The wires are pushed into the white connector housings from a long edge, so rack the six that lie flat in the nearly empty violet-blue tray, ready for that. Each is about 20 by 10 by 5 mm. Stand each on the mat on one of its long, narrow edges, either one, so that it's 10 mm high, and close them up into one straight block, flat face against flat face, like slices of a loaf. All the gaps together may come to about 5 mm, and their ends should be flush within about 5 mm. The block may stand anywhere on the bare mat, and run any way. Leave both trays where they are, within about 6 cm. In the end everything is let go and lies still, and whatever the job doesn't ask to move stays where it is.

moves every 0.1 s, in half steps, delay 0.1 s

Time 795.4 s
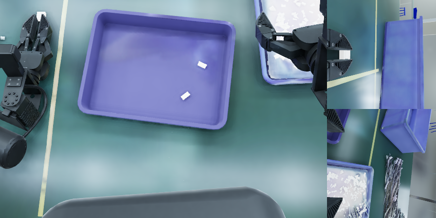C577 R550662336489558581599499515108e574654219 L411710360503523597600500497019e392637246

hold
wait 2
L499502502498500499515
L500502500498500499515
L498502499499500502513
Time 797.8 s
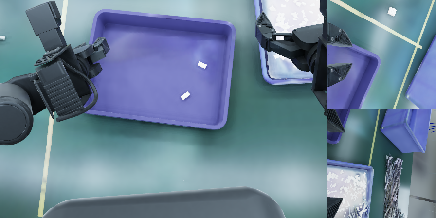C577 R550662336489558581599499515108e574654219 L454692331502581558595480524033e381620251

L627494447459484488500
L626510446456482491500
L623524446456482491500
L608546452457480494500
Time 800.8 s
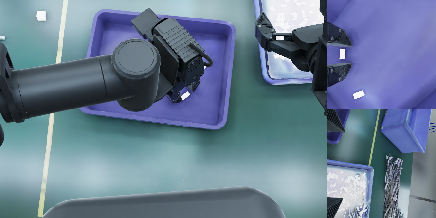C577 R550662336489558581599499515108e574654219 L499712309504600495580499560034e422627277

L500500500500500500466
L500500500500500500466
L500502500500500500475
L498502499500500500482
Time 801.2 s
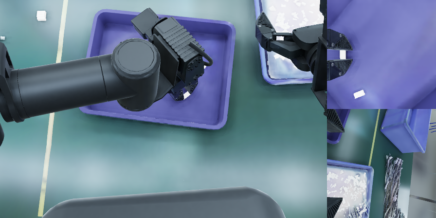C577 R550662336489558581599499515108e574654219 L499712309504600495580499560019e422627277

L498502499500500500482
L500502500500500500482
L497490500502502501490
L494476501504502501490
L480444510514506501490
L466418517523510500490e443448514
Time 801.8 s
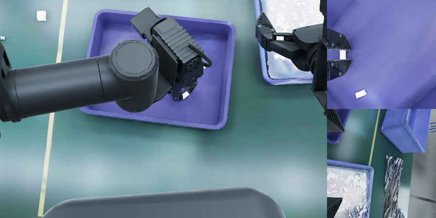C577 R550662336489558581599499515108e574654219 L498709309504600498580498559019e419625277

L445414528533516500490e421436510
L426420536542520502490
L402446541545522504490
L391468542546522506490
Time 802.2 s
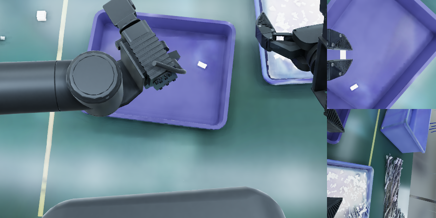C577 R550662336489558581599499515108e574654219 L486693316505597523587485547019e404615276

L380488543545520510490
L377496541544518512490
L374500541543516513490
L374502541545516514490
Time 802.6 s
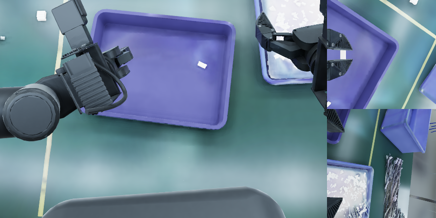C577 R550662336489558581599499515108e574654219 L462690326505584554593477527019e385609264

L374504541543516516490
L371512539542512518490e453502423
L372528544544510519490e474520439
L373544546542508520490
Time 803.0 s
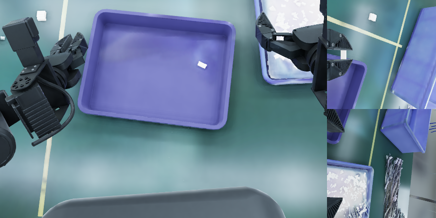C577 R550662336489558581599499515108e574654219 L435690338505557582598482506019e374609250

L386562543541506522490
L402576538541506522490
L431572527534504519490
L445564518526502518490
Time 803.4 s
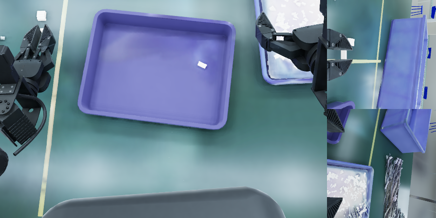C577 R550662336489558581599499515108e574654219 L417700347503533594600493499019e378618248

L470540512517502511490
L485524506508500506490
L494510505
hold
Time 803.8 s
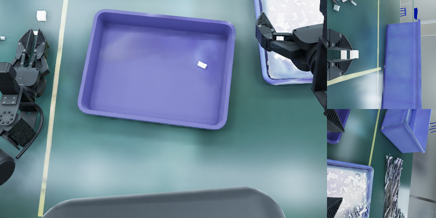C577 R550662336489558581599499515108e574654219 L411707349503524597600501497019e386629249

hold
hold
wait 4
L501504516
L501510528
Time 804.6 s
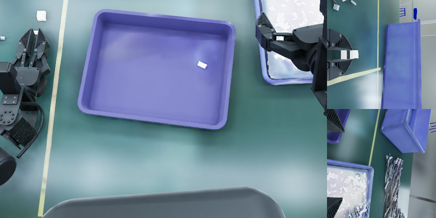C577 R550662336489558581599499515108e574654219 L411708349502523597600501497019e387629249

L502508524
L500506520
L500508520
L501506518
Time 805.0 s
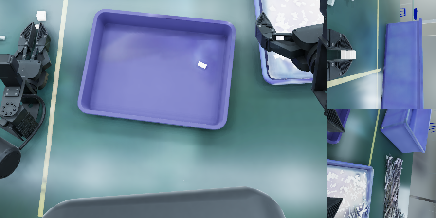C577 R550662336489558581599499515108e574654219 L411709354502523597600500498019e389631251

L500506513
L501506511
L501506511
L501504511
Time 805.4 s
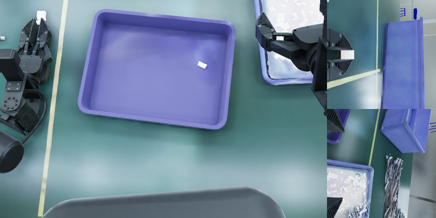C577 R550662336489558581599499515108e574654219 L411710358502523597600500498019e392633252

L500504510
L501504506
L500504503
hold
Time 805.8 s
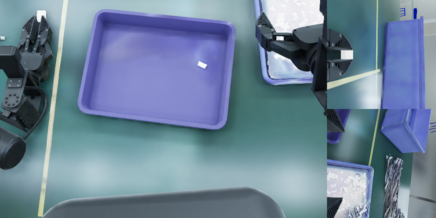C577 R550662336489558581599499515108e574654219 L411710359502523597600501498019e393633252

hold
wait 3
L500502500498500499515
L500502500498500499515
L501502498500500500513
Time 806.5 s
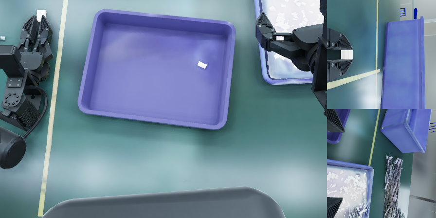C577 R550662336489558581599499515108e574654219 L411711359502523597600500498024e393634252

L500498500501500498506
hold
hold
hold
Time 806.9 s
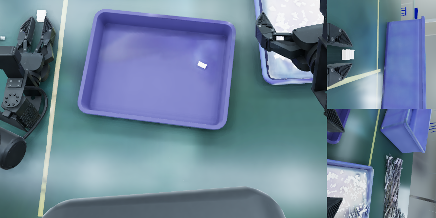C577 R550662336489558581599499515108e574654219 L411711359502523597600500498033e392633252

hold
L501486496500500503500
L502472491499502504500
L508444483496506515500
L514420475493508525500
L528420477489512537500
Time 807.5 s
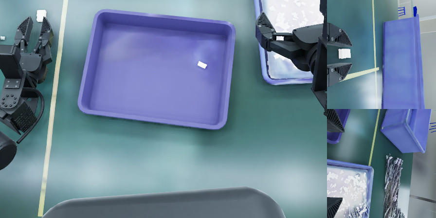C577 R550662336489558581599499515108e574654219 L412704355502526596600508495033e386625252

L538432477484516546500
L555456482481524556500
L559474486480530565500e484442511
L572484485479536570500e500458526
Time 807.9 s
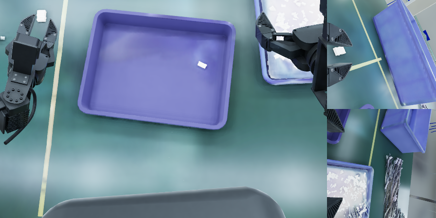C577 R550662336489558581599499515108e574654219 L420696350503541591588543478033e376608254

L578482487480538568500
L594482487480544565500
L598486482478548564500
L597490479478552564500
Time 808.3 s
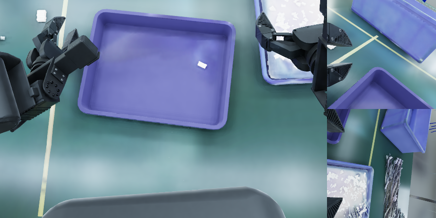C577 R550662336489558581599499515108e574654219 L436695345503558582547571448033e381600264

L599490481479554560500
L596492478479556557500e597458581
L593492479479560557500e610448573
L593494479481562554500
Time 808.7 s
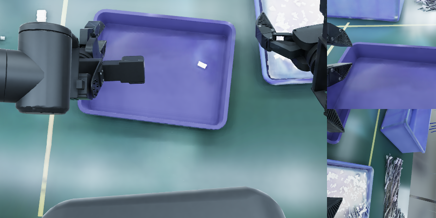C577 R550662336489558581599499515108e574654219 L456695340505573568490568427033e400591281

L590492482481564551500
L585492482480568548500
L584490487482570546500
L578492487482570542500e600432499
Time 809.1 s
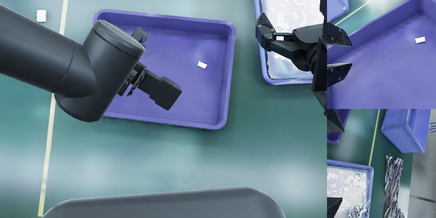C577 R550662336489558581599499515108e574654219 L476695333506586551436543436033e426575291

L580490489482574539500e575454492
L574494487481572534500
L577494489482574529500
L566502493480574525500e505532506
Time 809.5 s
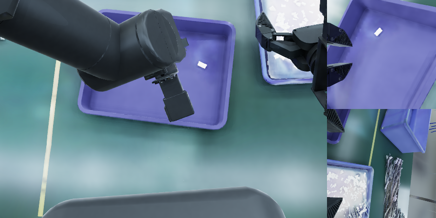C577 R550662336489558581599499515108e574654219 L493695327506594533404514478033e442567290

L564510489480574520500e500564513
L553530491482564514500
L549546493483556509500
L537552491485542506500e511628499
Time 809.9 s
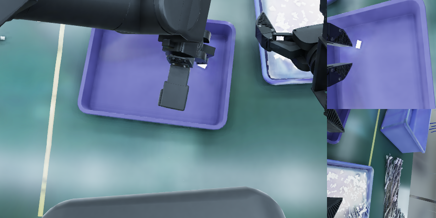C577 R550662336489558581599499515108e574654219 L505698325505598518404499529033e444578292

L533552490488530503500e510630490
L522538492490516500500
L516526492492504497500
L510510497
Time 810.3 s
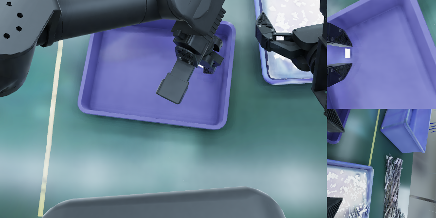C577 R550662336489558581599499515108e574654219 L509707324504599510412499548033e446598291

L504504498
hold
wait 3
L500506500
L498512499
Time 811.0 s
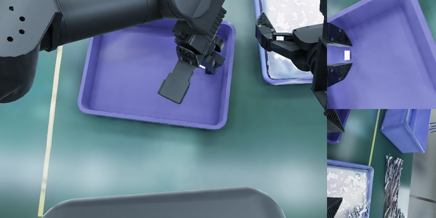C577 R550662336489558581599499515108e574654219 L510708324505599509412500548033e447601290

L498512499
L498512499500498500500
L500514497
L498512499
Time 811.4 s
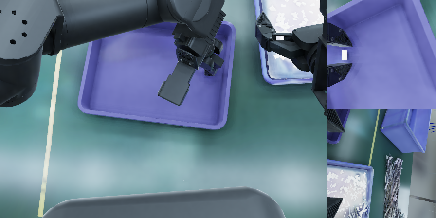C577 R550662336489558581599499515108e574654219 L510710323505599509412500548033e447603289

L500508503e495522494
L503504502e498522493
L503506500
L499506504
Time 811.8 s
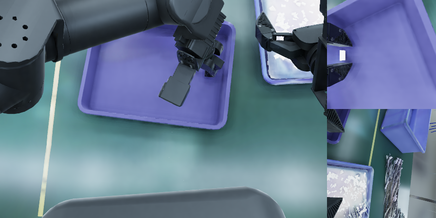C577 R550662336489558581599499515108e574654219 L510712324505599509412500548033e447607288

L500506503
L503506502
L502508501
L500500500
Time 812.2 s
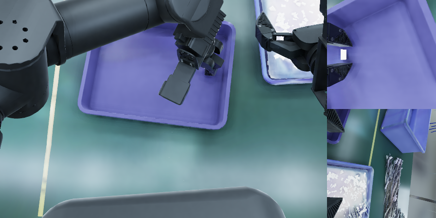C577 R550662336489558581599499515108e574654219 L510712325505599509412500548033e447609288

L500500500
hold
hold
hold
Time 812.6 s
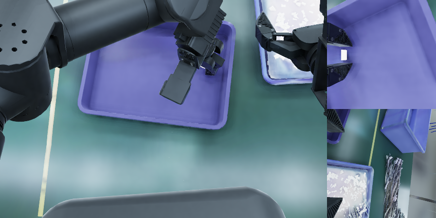C577 R550662336489558581599499515108e574654219 L510712325505599509412500547033e447610287

hold
L499500502500502500466
L499500502500502500466
L498502499500500500476
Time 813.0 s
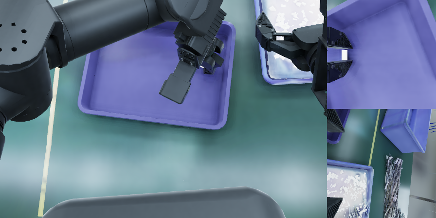C577 R550662336489558581599499515108e574654219 L510712325505599509412500548021e447610287

L498502499500500500482
L498502499500500500481
L498502499500500500481
L498488499500498500490
L496476499500496500490
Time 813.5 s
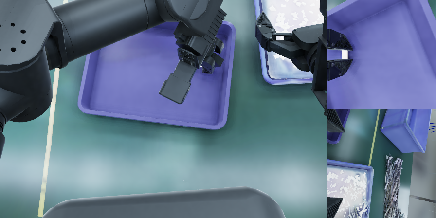C577 R550662336489558581599499515108e574654219 L510712325505599509412500548019e446610287

L492444504505484496490
L487418507509474495490
L477424507512462491490
L471438508516452489490
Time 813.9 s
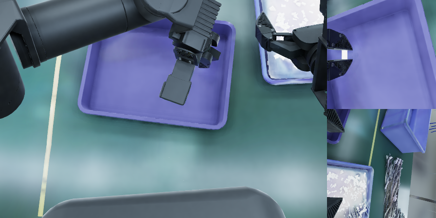C577 R550662336489558581599499515108e574654219 L507701326504599515406499533019e435610287

L458468505518440484490
L451486505520432478490
L434498504520428475490
L429498503522428472490
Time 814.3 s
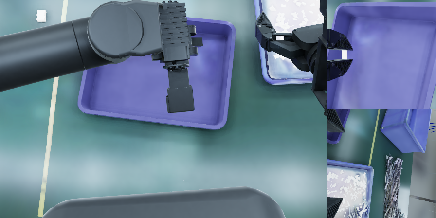C577 R550662336489558581599499515108e574654219 L496695329504595531401509487019e415618280

L419500506522428469490
L415502505521428463490
L411500510522430459490
L411502510520432458490
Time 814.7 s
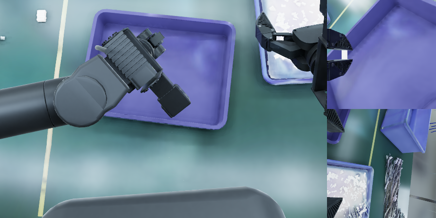C577 R550662336489558581599499515108e574654219 L479694332505587550426536443019e401628265

L410502511522434456490
L409502513523436452490e476546408
L407502511522440449490e477544399
L403502511521440448490
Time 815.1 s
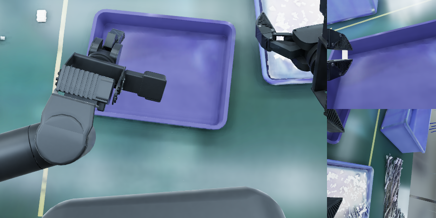C577 R550662336489558581599499515108e574654219 L461694336506575566476565428019e394637247

L402500512521442443490
L401498517524444440490
L398496517524446437490
L395498514522448436490
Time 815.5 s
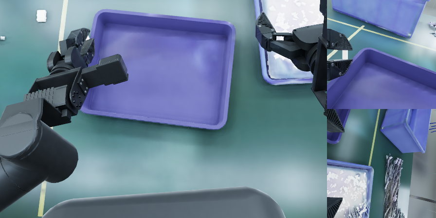C577 R550662336489558581599499515108e574654219 L444694339506561579534574441019e394645225

L391498514523452434490
L392500515523454432490
L398510514523458432490
L409516515524462433490
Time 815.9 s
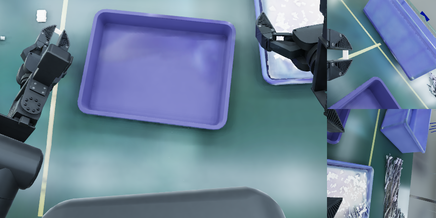C577 R550662336489558581599499515108e574654219 L427694343506544590581550470019e404650205

L422538515521468438490
L434552517517474445490
L450552519515482458490e520514536
L461546518512486469490e505508542
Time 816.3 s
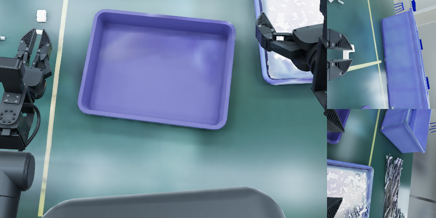C577 R550662336489558581599499515108e574654219 L414703346504527596599509494019e415655204

L476532514505494484490
L490518510503498492490
L494500508
L496498505
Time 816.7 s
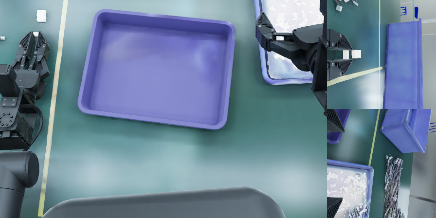C577 R550662336489558581599499515108e574654219 L411708347503524597600501496019e416656209

L496494505
L496492505
L496496502
L496496502
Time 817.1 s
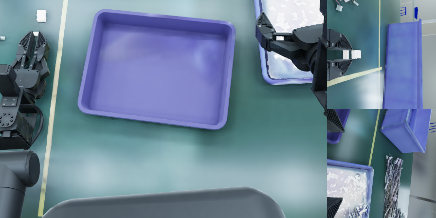C577 R550662336489558581599499515108e574654219 L411708348503524597600500497019e416656209

L498496503
L499498502
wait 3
L501506516
L501510528
L503508525
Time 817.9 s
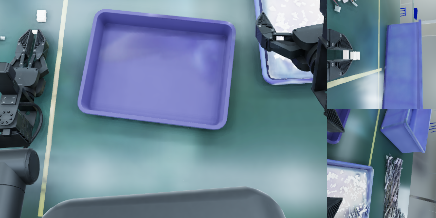C577 R550662336489558581599499515108e574654219 L410708350503524597600501497019e416656211

L506506522
L505508519e483496525
L505506519e480494525
L502506514
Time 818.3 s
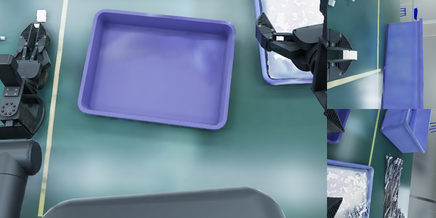C577 R550662336489558581599499515108e574654219 L410709354503523597600500497019e416656216

L503506512
L500506513
L504504511
L505502509
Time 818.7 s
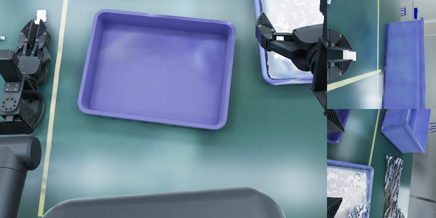C577 R550662336489558581599499515108e574654219 L410710357503523597600501497019e415656220

L505504506e487496510
L504506505e485494509
L502504501
hold
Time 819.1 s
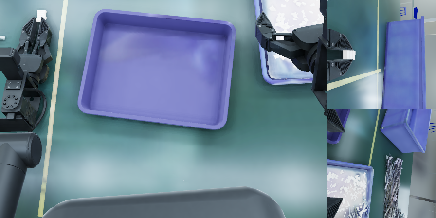C577 R550662336489558581599499515108e574654219 L411711358503523597600500497019e414655222

hold
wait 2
L500502500500498500525
L500502500500498500525
L503502500498500499521
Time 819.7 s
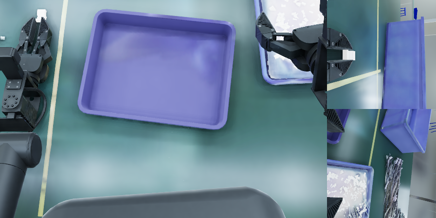C577 R550662336489558581599499515108e574654219 L411711358502523597600501497028e413655222

L501502498500500500509
hold
hold
hold
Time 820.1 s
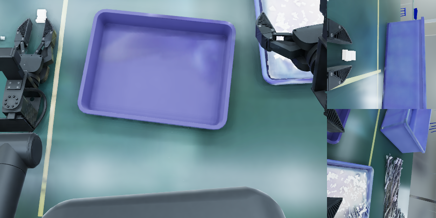C577 R550662336489558581599499515108e574654219 L411711358502523597600501498043e413655221

hold
L501490486
L501480470
L493456447
L490440434
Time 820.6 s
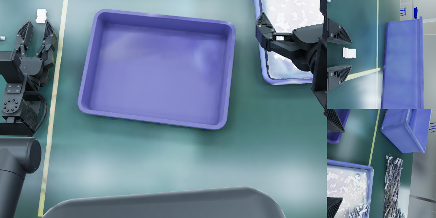C577 R550662336489558581599499515108e574654219 L412708354503523597600500497043e412655216

L493432434
L496434441
L496460466
L494486488
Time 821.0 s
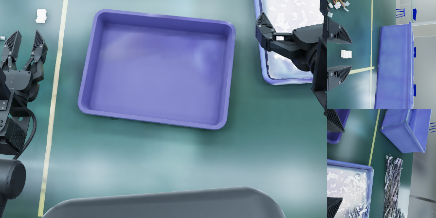C577 R550662336489558581599499515108e574654219 L411696343503523597600500497043e405651201

L496498499
L494498501
L494498501
L494498501
hold
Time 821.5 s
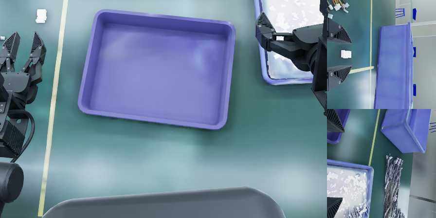C577 R550662336489558581599499515108e574654219 L411695342503523597600500497043e405650200

hold
hold
hold
hold
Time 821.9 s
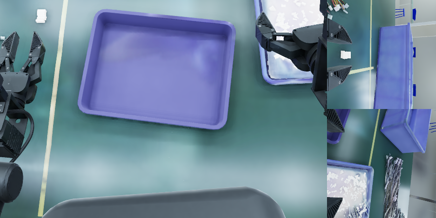C577 R550662336489558581599499515108e574654219 L410695342502523597600501497043e405650200

hold
hold
hold
hold
